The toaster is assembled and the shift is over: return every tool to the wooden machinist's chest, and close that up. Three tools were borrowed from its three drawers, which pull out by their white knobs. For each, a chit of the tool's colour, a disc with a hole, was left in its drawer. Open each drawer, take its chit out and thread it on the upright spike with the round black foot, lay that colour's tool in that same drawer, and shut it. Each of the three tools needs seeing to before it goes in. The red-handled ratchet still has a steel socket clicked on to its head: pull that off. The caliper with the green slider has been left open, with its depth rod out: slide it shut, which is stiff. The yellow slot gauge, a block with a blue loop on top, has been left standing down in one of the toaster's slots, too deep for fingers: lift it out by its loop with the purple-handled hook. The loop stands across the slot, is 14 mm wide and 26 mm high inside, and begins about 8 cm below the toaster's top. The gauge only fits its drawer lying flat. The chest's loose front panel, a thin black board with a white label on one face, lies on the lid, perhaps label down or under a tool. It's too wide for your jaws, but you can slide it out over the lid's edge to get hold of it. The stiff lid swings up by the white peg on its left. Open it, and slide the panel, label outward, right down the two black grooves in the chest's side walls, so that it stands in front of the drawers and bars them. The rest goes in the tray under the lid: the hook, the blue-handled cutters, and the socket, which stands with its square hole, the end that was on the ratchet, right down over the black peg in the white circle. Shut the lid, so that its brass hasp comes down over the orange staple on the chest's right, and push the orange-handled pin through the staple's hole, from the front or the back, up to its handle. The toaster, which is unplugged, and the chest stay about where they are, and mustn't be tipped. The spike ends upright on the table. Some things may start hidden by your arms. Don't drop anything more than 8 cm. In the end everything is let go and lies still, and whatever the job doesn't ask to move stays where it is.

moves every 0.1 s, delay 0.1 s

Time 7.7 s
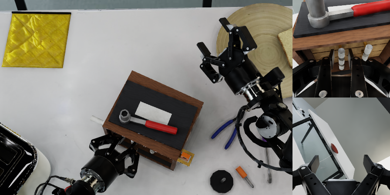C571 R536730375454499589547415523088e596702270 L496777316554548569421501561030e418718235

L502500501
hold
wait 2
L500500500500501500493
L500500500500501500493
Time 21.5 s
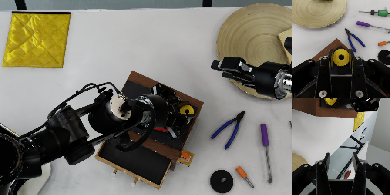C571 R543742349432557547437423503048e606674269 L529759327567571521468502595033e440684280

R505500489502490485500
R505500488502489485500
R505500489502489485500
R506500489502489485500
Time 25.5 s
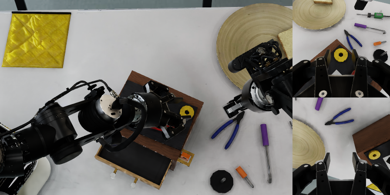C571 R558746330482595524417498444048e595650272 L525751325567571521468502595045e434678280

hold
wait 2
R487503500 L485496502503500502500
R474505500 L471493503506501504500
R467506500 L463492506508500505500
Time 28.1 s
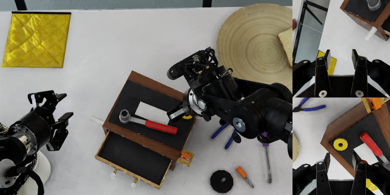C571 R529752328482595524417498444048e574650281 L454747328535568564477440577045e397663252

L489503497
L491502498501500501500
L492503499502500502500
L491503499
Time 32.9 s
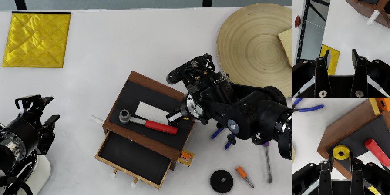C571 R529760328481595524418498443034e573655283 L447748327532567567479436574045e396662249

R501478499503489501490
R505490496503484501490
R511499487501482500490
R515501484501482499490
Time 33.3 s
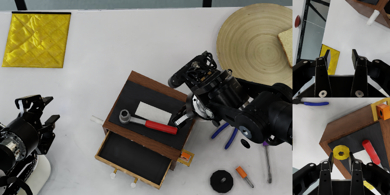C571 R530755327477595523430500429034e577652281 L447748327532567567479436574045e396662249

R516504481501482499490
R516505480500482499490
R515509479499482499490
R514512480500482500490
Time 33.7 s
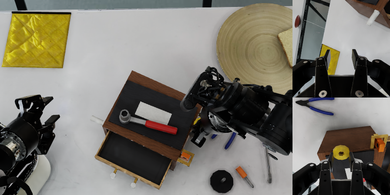C571 R537758319473595516453502412034e583651279 L447748327532567567479436574045e396662249

R514516478500483500490
R514518476499483500490
R512518475498482500490
R512518475498482499490
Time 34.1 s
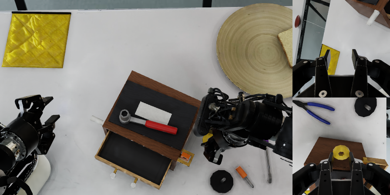C571 R543764311470595508479502402034e587652277 L447748327532567567479436574045e396662249

R512518475498482500490
R512518474498482500490
R512517475498484500490
R509514479498486500490
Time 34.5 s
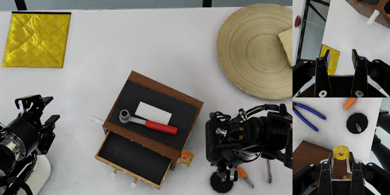C571 R548772302470595499506500400034e589655278 L447748327532567567479436574045e396662249

R508512483499489500490
R504507490499494500490
R503505492499495500490
R504506493500494500490
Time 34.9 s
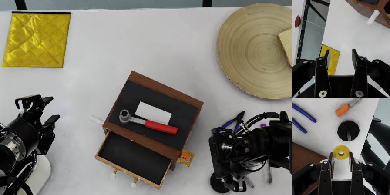C571 R551776296470595493521499402034e589657278 L447748327532567567479436574045e396662249

R505507491499495500490
R503506492499495500490
R503505494499496500490
R503504494499496500490
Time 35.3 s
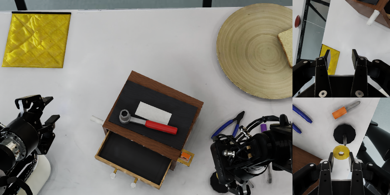C571 R552778294471595490527499404034e589658278 L447748327532567567479436574045e396662249

R503505494500496500490
R503505494500496500490
R501503496
R500501498
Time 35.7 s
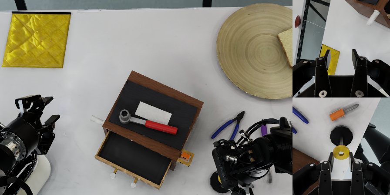C571 R553780292471595489532499405034e589658279 L447748327532567567479436574045e396662249

hold
hold
R501502501
R502505502
R502509501
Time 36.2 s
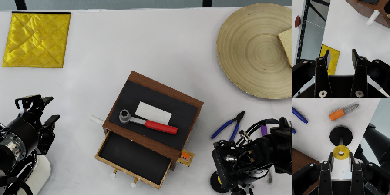C571 R553780292471595489532499405034e589659279 L447748327532567567479436574045e396662249

R501510499
R500514499
R500516500
R500513499
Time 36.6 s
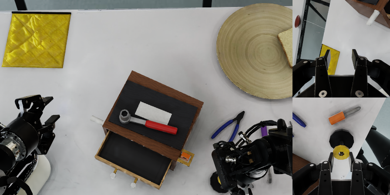C571 R554786292471595489532498405034e588663280 L447748327532567567479436574045e396662249

R500510499
R499509500
R499508500
R499507500
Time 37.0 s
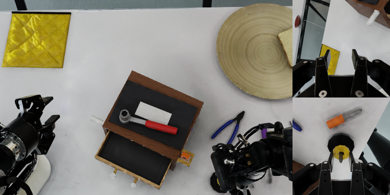C571 R554789292471595489532498405034e587666281 L447748327532567567479436574045e396662249

R499507500
R499508500
R499505500
hold
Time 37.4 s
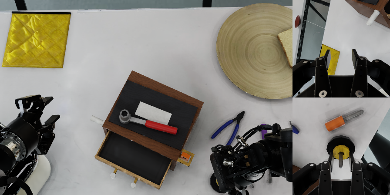C571 R554792292471595488532498405034e587669282 L447748327532567567479436574045e396662249

hold
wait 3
R500500500500500500514
R500500500500500500513
R500500500500500500510
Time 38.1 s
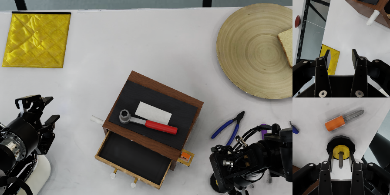C571 R554792292471595488532498405043e587669282 L447748327532567567479436574045e396662249

hold
hold
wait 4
R504482501
R508463502
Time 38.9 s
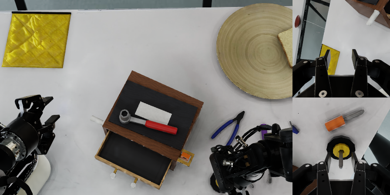C571 R554791292471595488533498405045e587668282 L447748327532567567479436574045e396662249

R507472505
R503490505
hold
hold
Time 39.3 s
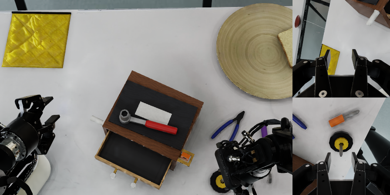C571 R555783293471595488533498406045e590661279 L447748327532567567479436574045e396662249

hold
R507492502500508502485
R512486503500516503485
R514488505501519503490
R513492507502519504500
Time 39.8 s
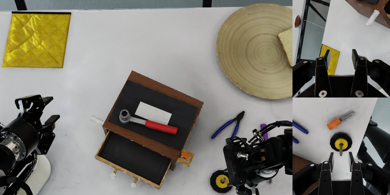C571 R558780293467594493519499402031e594659276 L447748327532567567479436574045e396662249

R513496508502518504500
R513499507501518503500
R512503506501519503500
R512504507501519503500
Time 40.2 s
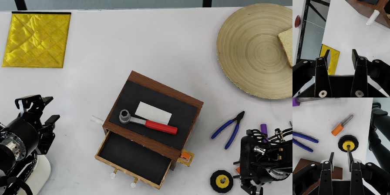C571 R562779297462592505492502400030e601659271 L447748327532567567479436574045e396662249

R512504507501518503500
R511504508501518503500
R511505508501519504500
R512505508501518504500
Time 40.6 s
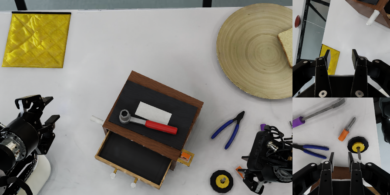C571 R566780300460590518465503406030e605661267 L447748327532567567479436574045e396662249

R513505507501518503500
R513505508501518503500
R512505507501518503500
R513505508501519503500
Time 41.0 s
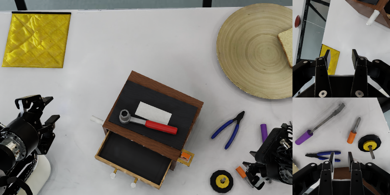C571 R571782304462587530441502419030e608664265 L447748327532567567479436574045e396662249

R512504507501518503500
R512504507501518503500
R512504507501518504500
R513504506501518503500
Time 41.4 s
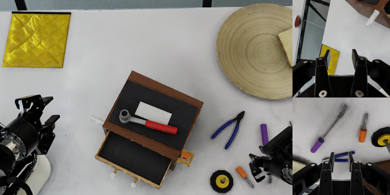C571 R575783308467585541422500438030e610666263 L447748327532567567479436574045e396662249

R514504507500518503500
R512503507500518504500
R508502504501510501500
R507502502501509501500
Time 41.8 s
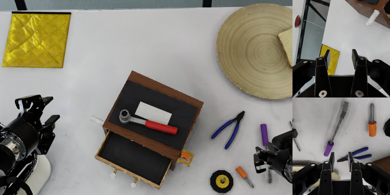C571 R580784312475583550409497459030e612669262 L447748327532567567479436574045e396662249

R508502504500511502500
R508502503500511502500
R505501502500506501500
R504501501500505501500
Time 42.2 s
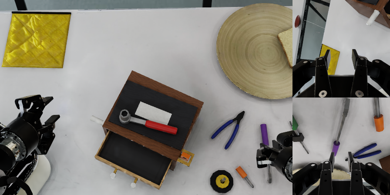C571 R583784313480582553404495473030e612670261 L447748327532567567479436574045e396662249

R506501502500508501500
R507502503500509501500
R506502503500508502500
R504501502500505501500
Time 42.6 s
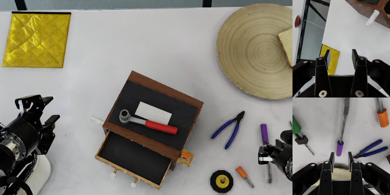C571 R585785315485582555402493483030e612671261 L447748327532567567479436574045e396662249

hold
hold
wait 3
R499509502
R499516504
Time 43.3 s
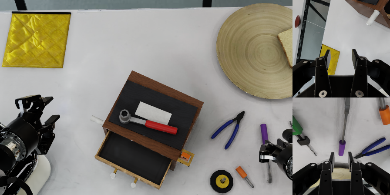C571 R585785315486582556401493486030e612672261 L447748327532567567479436574045e396662249

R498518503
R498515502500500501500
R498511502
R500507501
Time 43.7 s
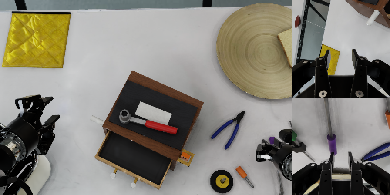C571 R585791317486581556401492486030e610676264 L447748327532567567479436574045e396662249

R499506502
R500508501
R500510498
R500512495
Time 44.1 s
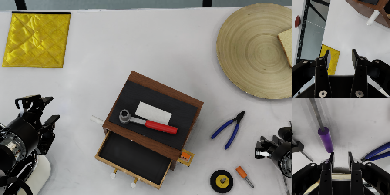C571 R585792320485580559401492486030e609678265 L447748327532567567479436574045e396662249

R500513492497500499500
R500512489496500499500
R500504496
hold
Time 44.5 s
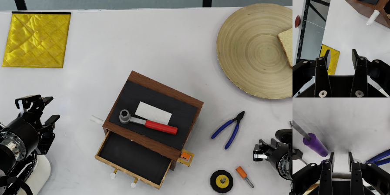C571 R584796318486582556401492486030e608680266 L447748327532567567479436574045e396662249

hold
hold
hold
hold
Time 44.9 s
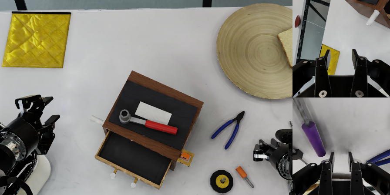C571 R585796318486582556401493486030e608680266 L447748327532567567479436574045e396662249

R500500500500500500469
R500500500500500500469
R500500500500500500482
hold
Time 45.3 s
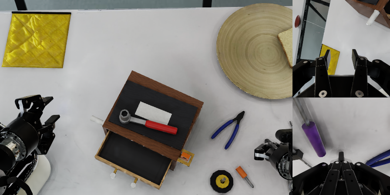C571 R585796318486582556401493486000e609679266 L447748327532567567479436574045e396662249

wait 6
R501486496500500500530
R501472492500500500530
R510475483499498498522
R516484476498496497506
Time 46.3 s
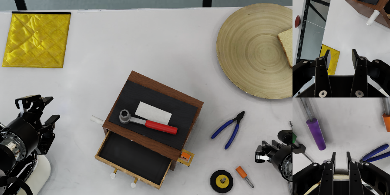C571 R585789314485582555402493484028e611674262 L447748327532567567479436574045e396662249

R518490475497496497500
R514493480498497498500
R512496483499498498500
R509498485498499498500
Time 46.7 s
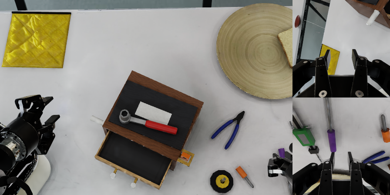C571 R591786306486584552402496479029e615669257 L447748327532567567479436574045e396662249

R507498488498499498500
R506498491
R506499493
R505499494500499499500
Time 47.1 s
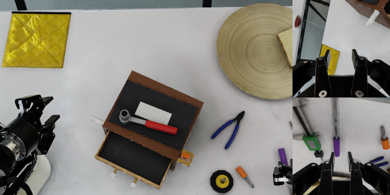C571 R594786301487586550403498478029e616667254 L447748327532567567479436574045e396662249

R504499493
R504499493499499499500
R504499494
R502499497
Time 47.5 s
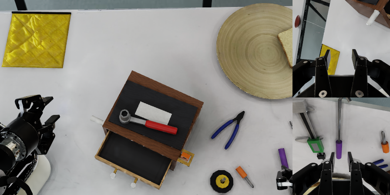C571 R596785298487586549403499476029e617666253 L447748327532567567479436574045e396662249

R501499498
hold
hold
hold
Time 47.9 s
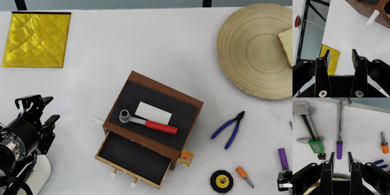C571 R596785298487586549403499476029e617667253 L447748327532567567479436574045e396662249

hold
R501509502500502500500
R502516504
R501518502499502500500
R500515502
R500512502499501500500
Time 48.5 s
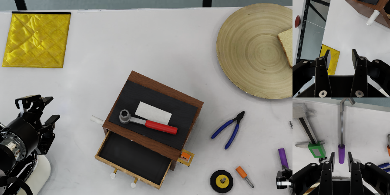C571 R597790299489586549402499479029e615670256 L447748327532567567479436574045e396662249

R500508500
R499507500
R499507501
R499508501
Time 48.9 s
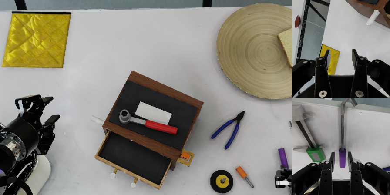C571 R597794300489587549402499480029e614673258 L447748327532567567479436574045e396662249

R499508501500501500500
R499508501
R499505500
R499502499
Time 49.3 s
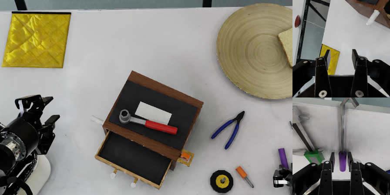C571 R597796301490587549402499481029e614675259 L447748327532567567479436574045e396662249

hold
hold
R499501500500500500470
R499501500500500500470
